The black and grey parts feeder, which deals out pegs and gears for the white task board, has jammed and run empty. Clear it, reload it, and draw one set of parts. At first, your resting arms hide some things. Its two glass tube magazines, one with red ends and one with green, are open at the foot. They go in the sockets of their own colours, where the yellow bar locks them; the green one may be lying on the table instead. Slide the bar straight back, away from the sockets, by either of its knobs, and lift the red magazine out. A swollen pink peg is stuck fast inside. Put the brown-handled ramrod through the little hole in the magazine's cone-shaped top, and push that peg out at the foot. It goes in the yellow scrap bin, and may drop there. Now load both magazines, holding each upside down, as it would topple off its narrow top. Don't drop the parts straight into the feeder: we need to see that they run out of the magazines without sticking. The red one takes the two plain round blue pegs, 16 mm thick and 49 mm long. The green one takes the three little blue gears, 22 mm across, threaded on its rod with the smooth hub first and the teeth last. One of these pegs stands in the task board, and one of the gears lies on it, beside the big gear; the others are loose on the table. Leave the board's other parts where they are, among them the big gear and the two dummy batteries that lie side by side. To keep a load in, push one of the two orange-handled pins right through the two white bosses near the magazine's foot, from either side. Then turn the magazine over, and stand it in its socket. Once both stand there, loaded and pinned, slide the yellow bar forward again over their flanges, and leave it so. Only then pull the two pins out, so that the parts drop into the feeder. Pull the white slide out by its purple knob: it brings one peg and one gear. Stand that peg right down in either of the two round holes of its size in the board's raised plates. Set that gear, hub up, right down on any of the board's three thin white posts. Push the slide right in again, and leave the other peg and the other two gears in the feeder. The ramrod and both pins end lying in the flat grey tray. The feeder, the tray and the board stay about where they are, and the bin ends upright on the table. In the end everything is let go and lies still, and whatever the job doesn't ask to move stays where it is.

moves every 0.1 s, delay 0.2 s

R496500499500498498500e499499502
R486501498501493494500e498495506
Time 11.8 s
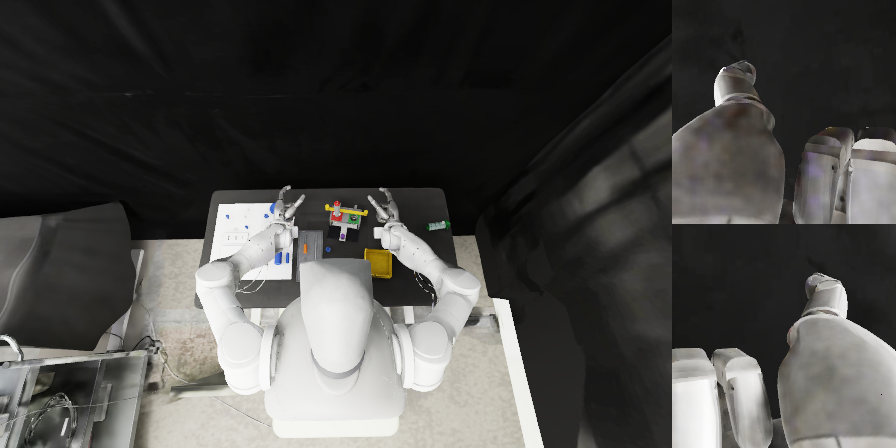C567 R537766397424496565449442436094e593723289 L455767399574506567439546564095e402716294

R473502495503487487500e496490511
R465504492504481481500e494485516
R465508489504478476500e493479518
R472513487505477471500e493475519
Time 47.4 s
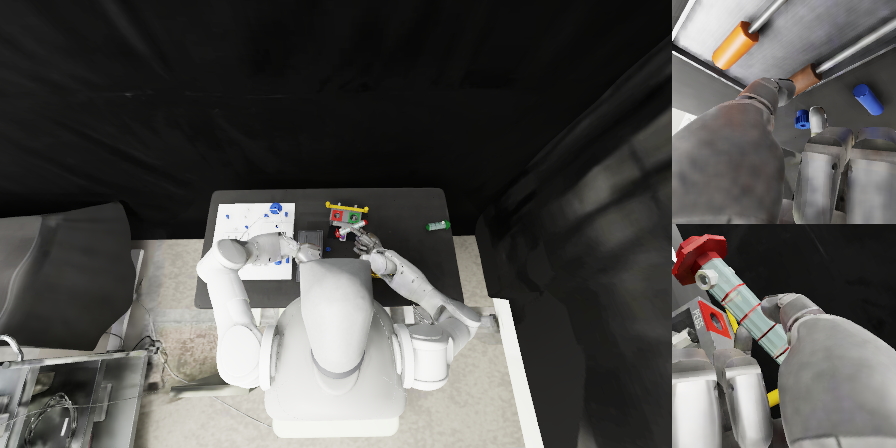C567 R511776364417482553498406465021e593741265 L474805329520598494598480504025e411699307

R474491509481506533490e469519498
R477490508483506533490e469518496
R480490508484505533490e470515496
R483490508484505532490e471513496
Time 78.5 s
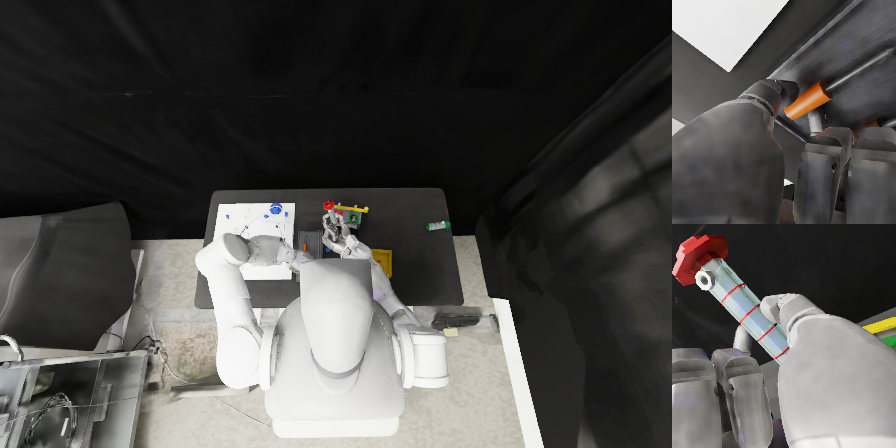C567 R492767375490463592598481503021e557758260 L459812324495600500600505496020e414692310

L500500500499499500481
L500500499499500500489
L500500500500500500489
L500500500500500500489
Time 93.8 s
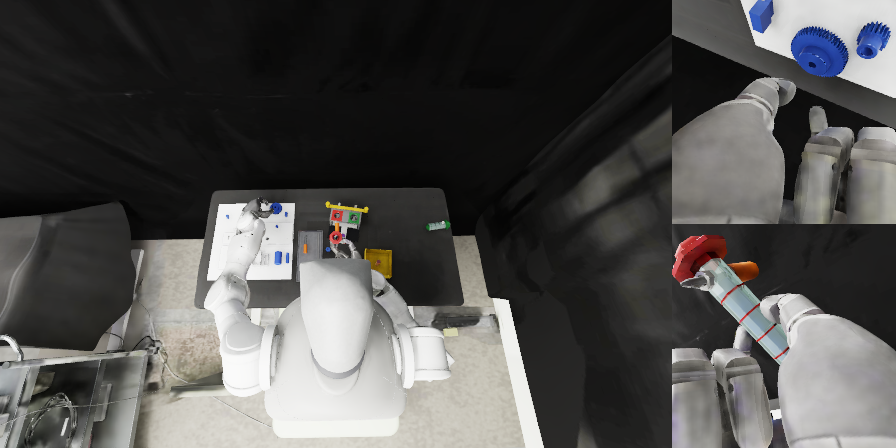C567 R500752342481430569597476502021e575755239 L415797398536587534428502570025e407732284

L490514491498499503500e502504497
L495508495e501502499
L499502499e501501500
hold
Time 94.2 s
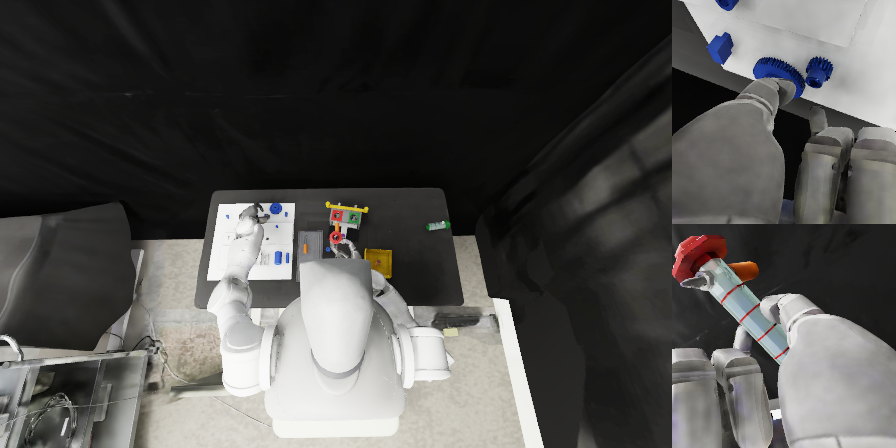C567 R500752342481430569597476502021e575755239 L410804394529590531427500568025e408734283

hold
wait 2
R496500500500499499490e499500502
R486500500502497496490e499501508
R473501499505494490490e500501518
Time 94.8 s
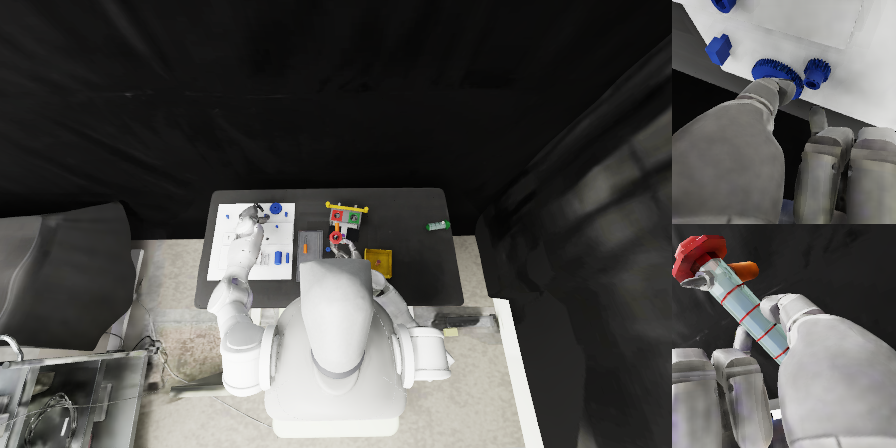C567 R500752342481430569597476502021e575755240 L409804394529590532427500568025e409734283

R461503498507492485490e501500526
R454506498510490481490e501499534
R452510497514489476490e501496540
R454515497518490471490e502492544
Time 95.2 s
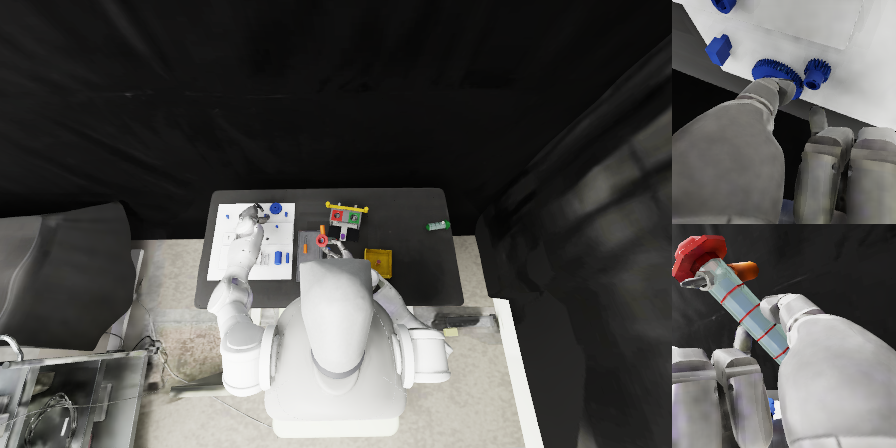C567 R486753341462430560591459509021e575755248 L409804394529590532427500568025e409734283

R458521499522490468490e502488549
R467526503526491466490e502483551
R479529510530493464490e503477551
R493530520534494463490e504472549
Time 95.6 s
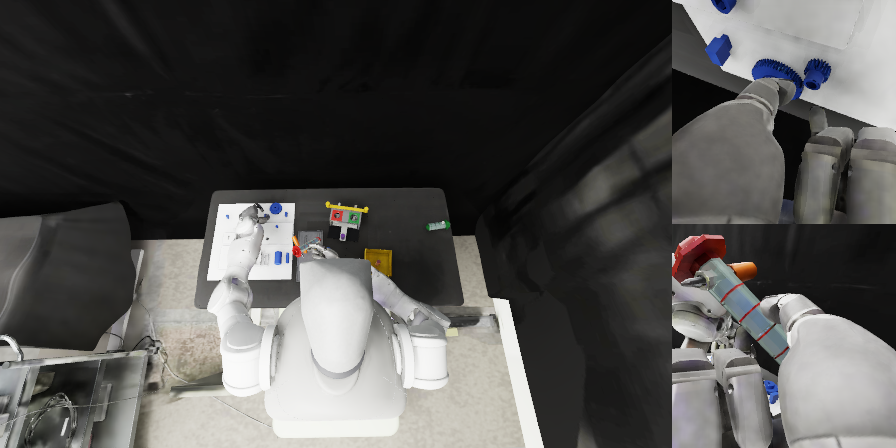C567 R467762340425443532561421504021e576751267 L410804394529590532427500568025e409734283

R506528530538495463490e504467547
R518523539540496464490e505463543
R529515547541496466490e505460538
R536506552541496468490e506459533
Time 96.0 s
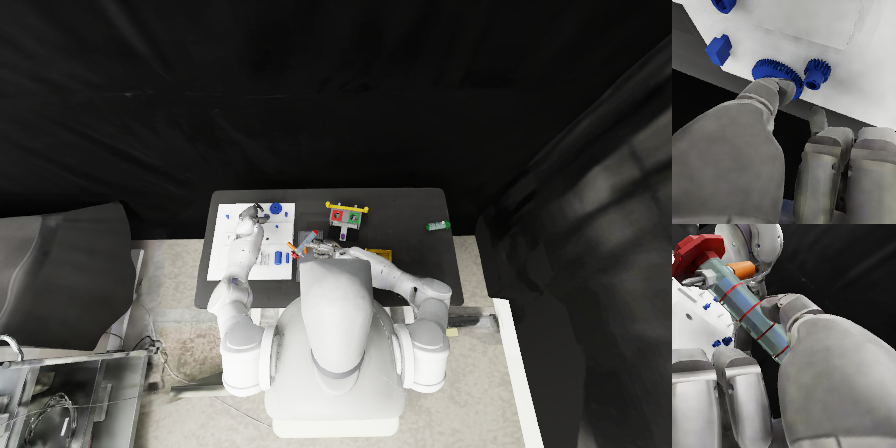C567 R465775348401485504512409460020e577739287 L410804394529590532427500568025e409734283

R541496554540496471490e506459527
R542487553537496473490e506459522
R541482549533496476490e505462517
R537479541529495480490e505467512
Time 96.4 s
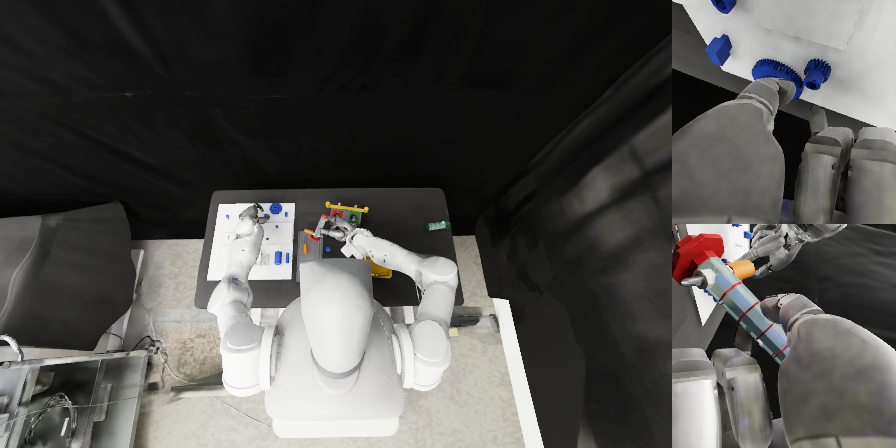C567 R481778369405531502482450415020e579722300 L410804394529590532427500568025e409734283

R532480533523496483490e504473508
R524483524517497488490e503480505
R513489514510498494490e502489503
R505495506503500498490e500496501
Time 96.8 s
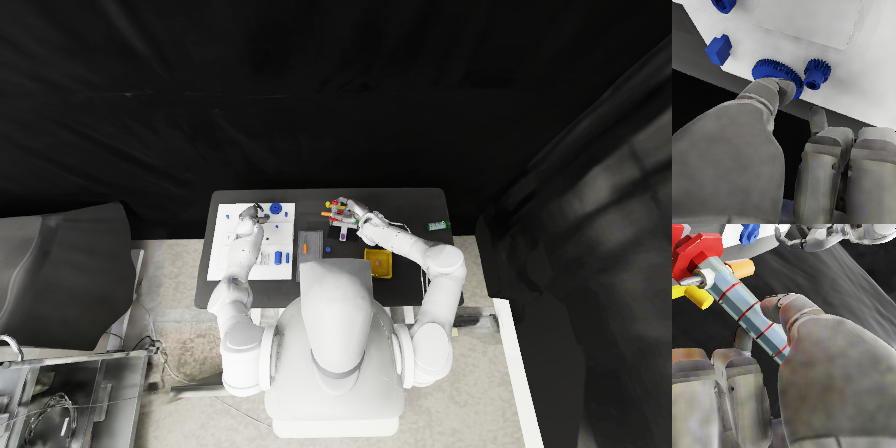C567 R495771384417554513479492402020e581709305 L410804394529590532427500568025e409734283

hold
hold
hold
hold
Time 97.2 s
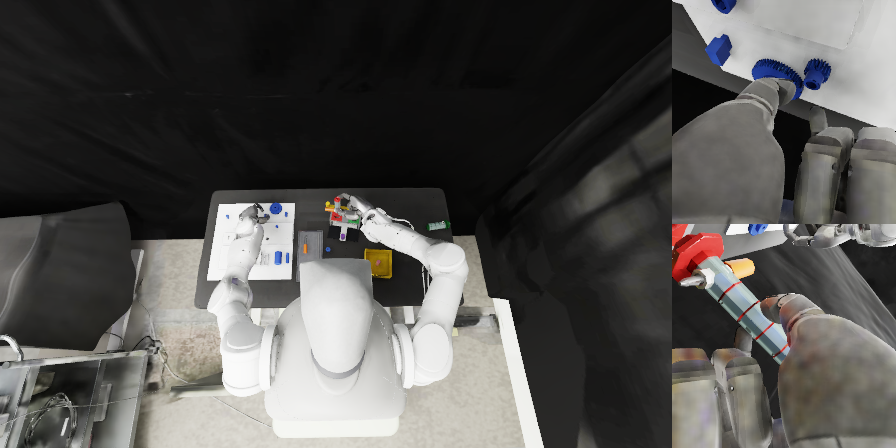C567 R498769387419556516480498402020e582707306 L410804394529590532427500568025e409734283

R500504500
R499507500
R498508499
R499507500
R499506500
R499506500500499501490
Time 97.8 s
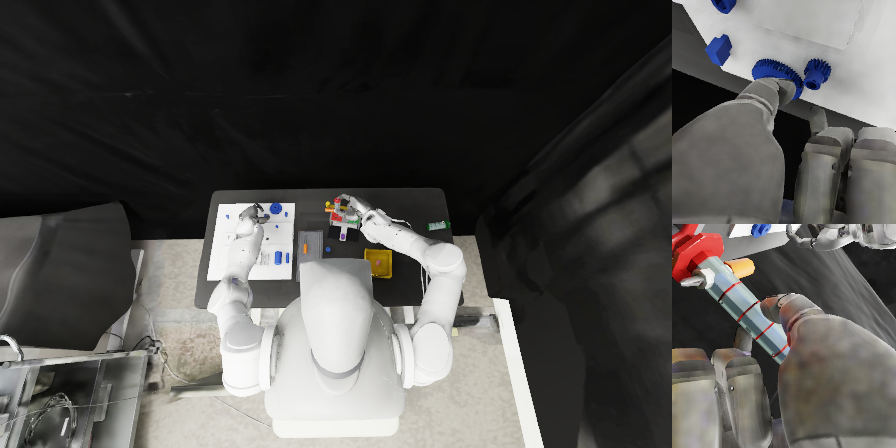C567 R498771387419557516480498402020e581708306 L410804394529590532427500568025e409734283

R499505500
R499505499
R499504499
R499503499
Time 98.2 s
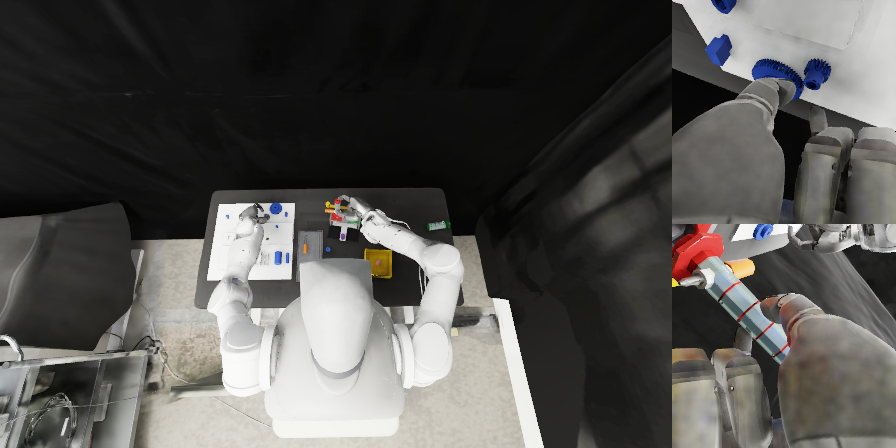C567 R498774387419556515480498402020e579710306 L410804394529590532427500568025e409734283

R499502500
R499503500
R499504500
R499502500
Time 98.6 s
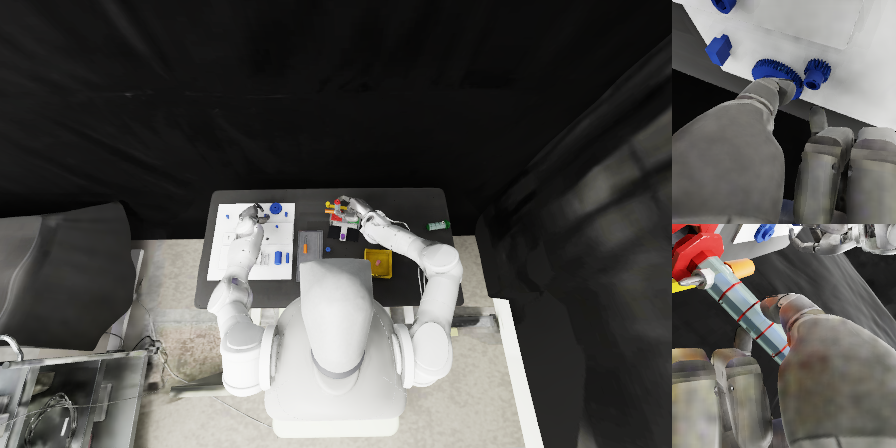C567 R498775387419556515480498402020e579711306 L410804394529590532427500568025e409734283

R499502499
R499503499
R499504500
R500502500
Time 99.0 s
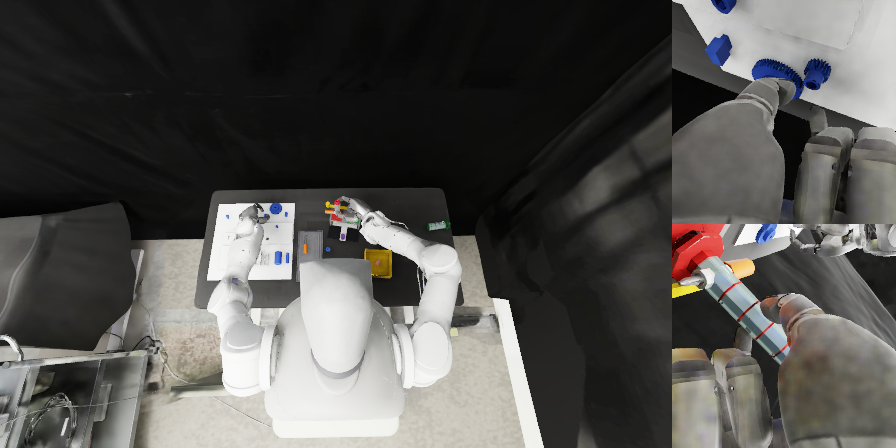C567 R497776387418556515480498402020e578712306 L410804394529590532427500568025e409734283

R500502500
R500503500
R500504500
R500503500
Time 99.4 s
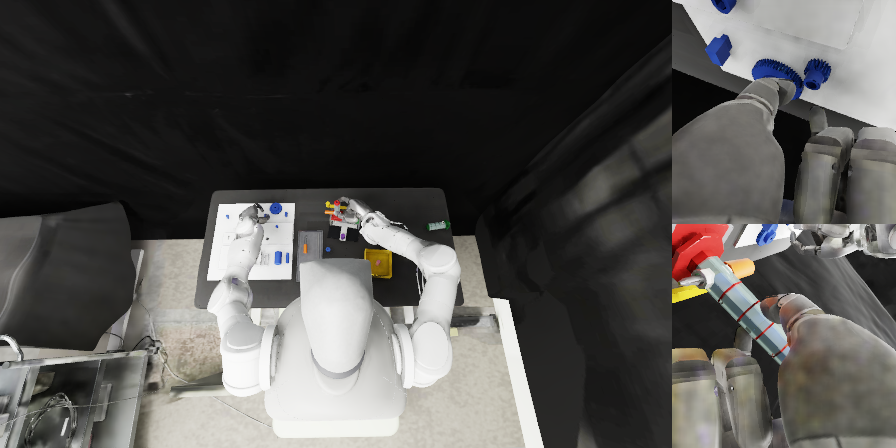C567 R497777387418556515481498402020e578712306 L410804394529590532427500568025e409734283

hold
hold
hold
hold
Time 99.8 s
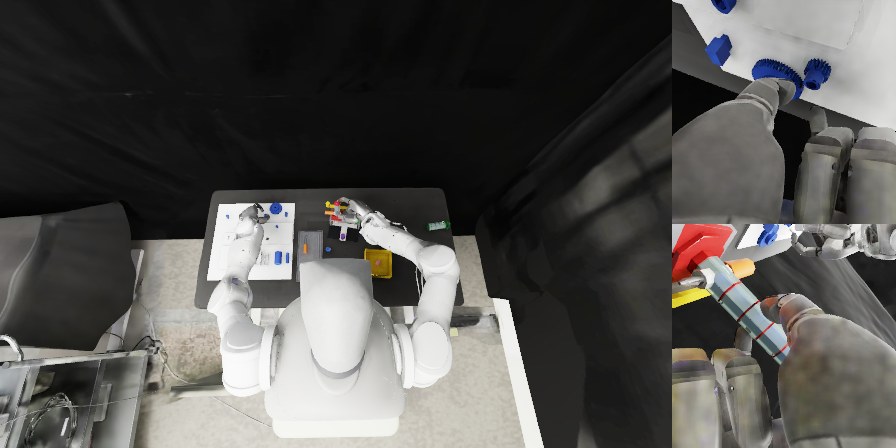C567 R497778387418556515481498402020e577713306 L410804394529590532427500568025e409734283

R500500500499500500515
R500500500499500500515
R500500500500500500513
hold
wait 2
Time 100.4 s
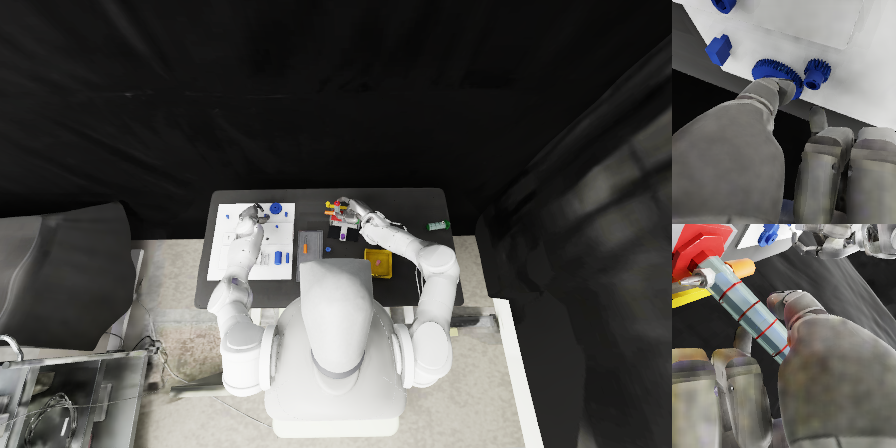C567 R497778387418556515480498402030e577713306 L410804394529590532427500568025e409734283

hold
R502500499
R505500499
R506500499
R505500499
R505500500
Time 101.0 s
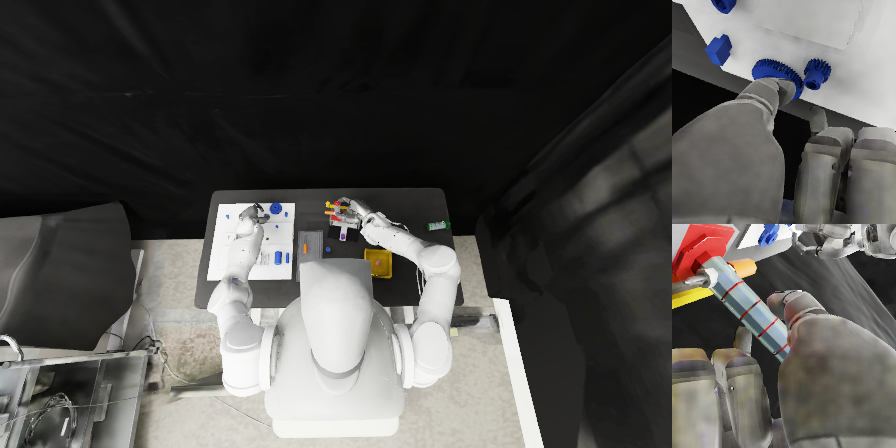C567 R499778387418556515480498402030e578713305 L410804394529590532427500568025e409734283

R505500500
R504500499
R504500499
R504499500
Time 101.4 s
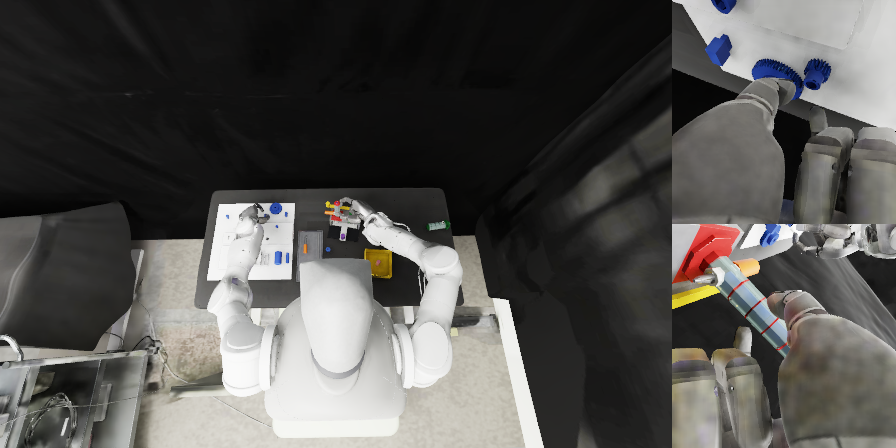C567 R500778386418556515480498402030e580713305 L410804394529590532427500568025e409734283

R504499500
R504500499
R504500499
R504500500
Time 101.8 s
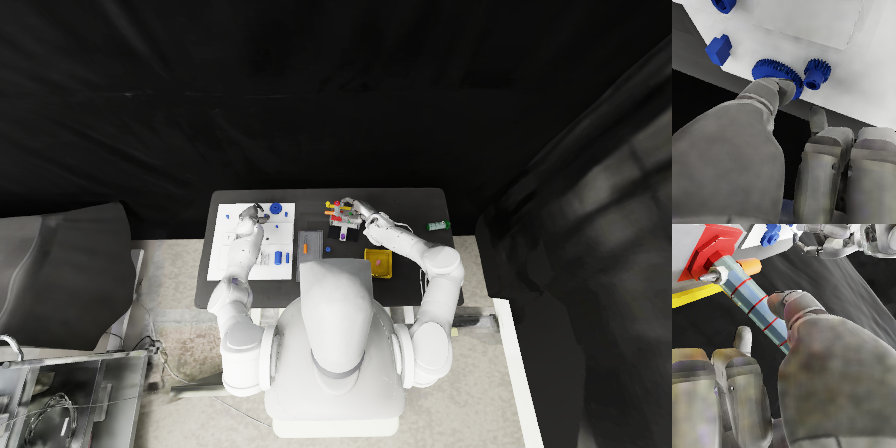C567 R502778386418556515480498402030e581712304 L410804394529590532427500568025e409734283

R503500500
R503500499
R503500499
R502500500
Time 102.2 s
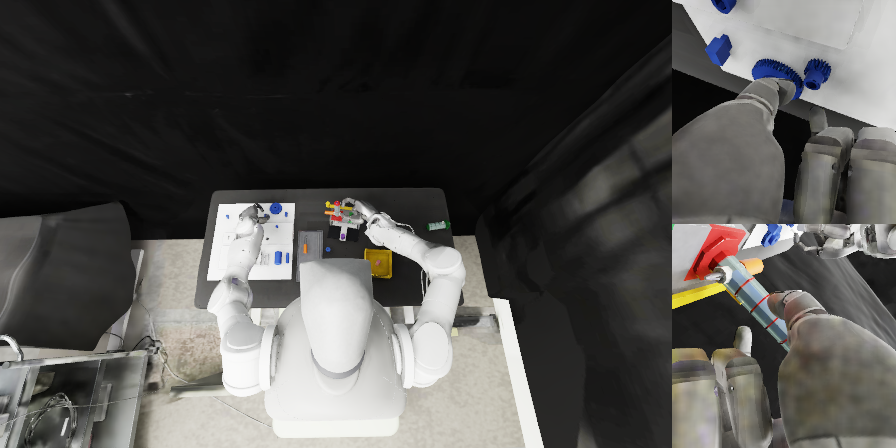C567 R503778386418556515480498402030e581712304 L410804394529590532427500568025e409734283

hold
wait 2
L500506500
L500512500
L502513501
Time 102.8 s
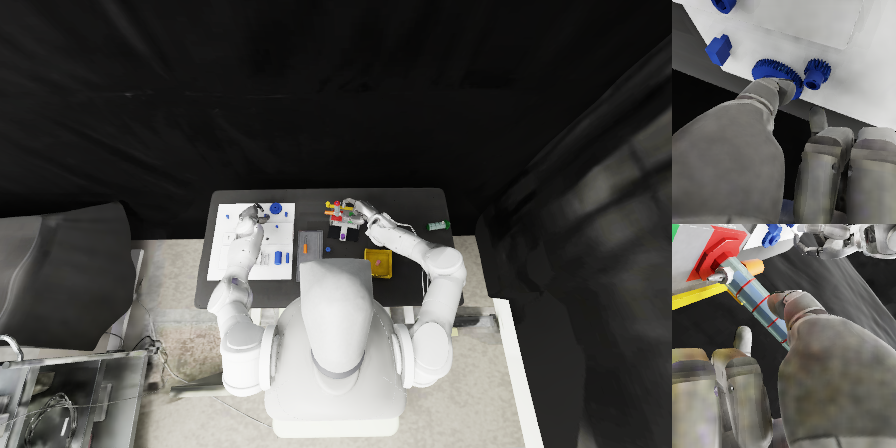C567 R504778386418556515480498402030e582712304 L409805394529590531427500568025e409734283

L502509501
L501506501
L500505501
L501502501
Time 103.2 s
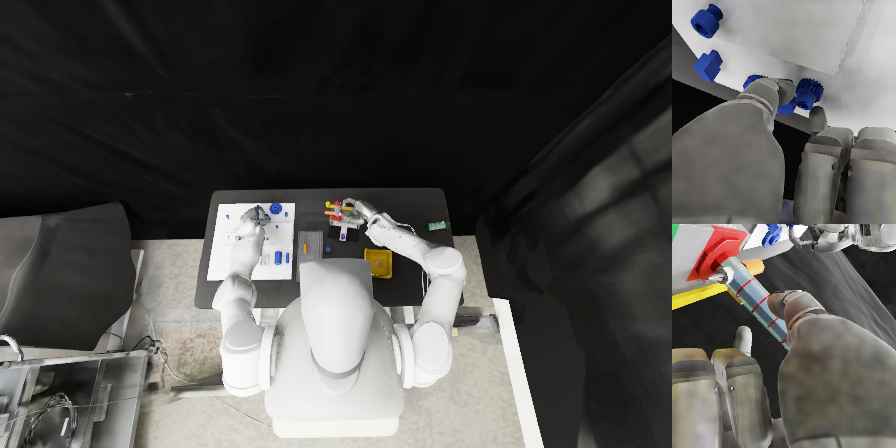C567 R504778386418556515480498402030e582712304 L410809394529590531427500568025e412734285

hold
L500499500500500500474
L500500500500500500474
L499501500500499501493
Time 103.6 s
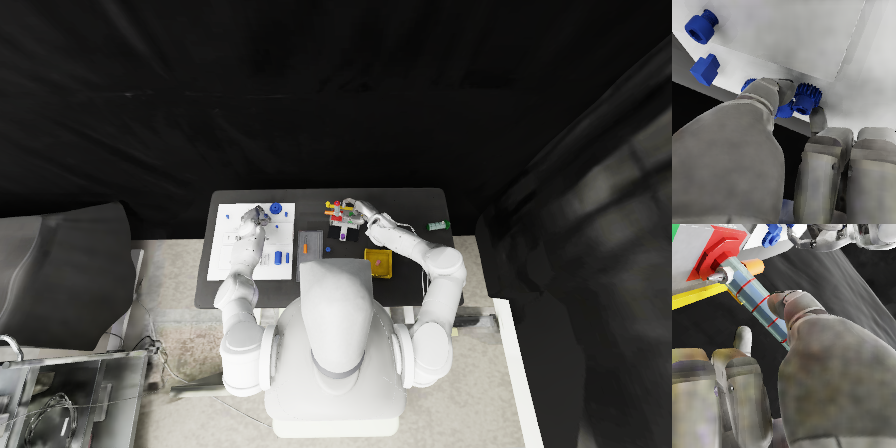C567 R504778386418556515480498402030e582712304 L410810394530590532427500568017e413734286

L499501500500500501494
L500501499500500500494
L500494499
L500489499
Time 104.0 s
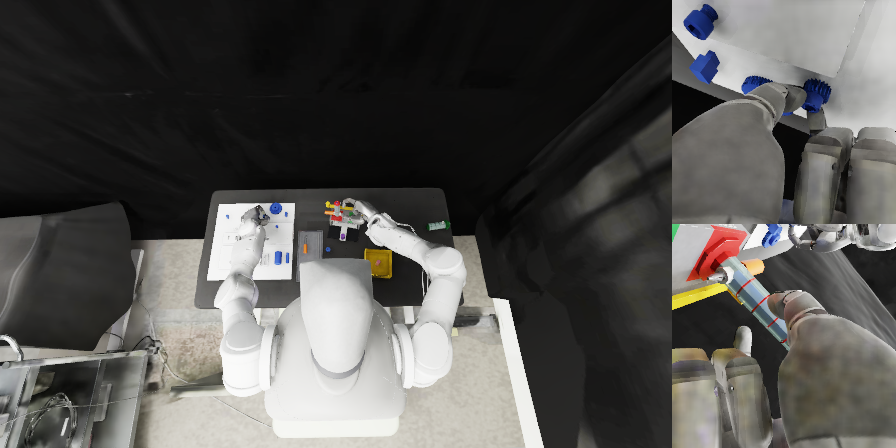C567 R504778386418556515480498402030e582712304 L410810395529590532427499568008e413734286

L498491500
L499491500
L500487501
L499490501
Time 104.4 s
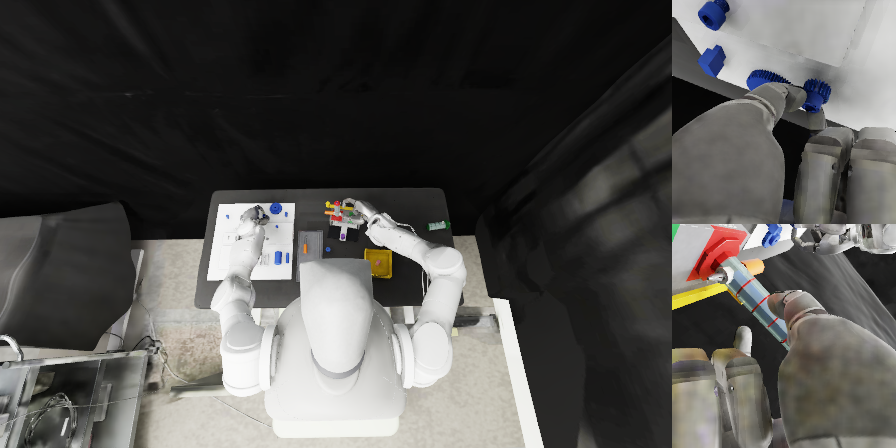C567 R504778386418556515480498402030e582712304 L410807394529590532427500568008e410734284

L499490500
L500487500
L499487500
L499493500
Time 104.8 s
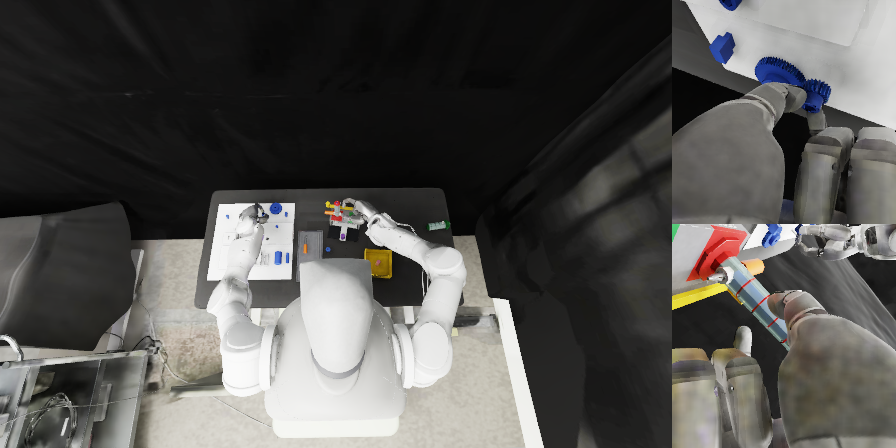C567 R504778386418556515480498402030e582712304 L410802394529590532427500568008e408734282

L499498501
hold
L501498501
hold
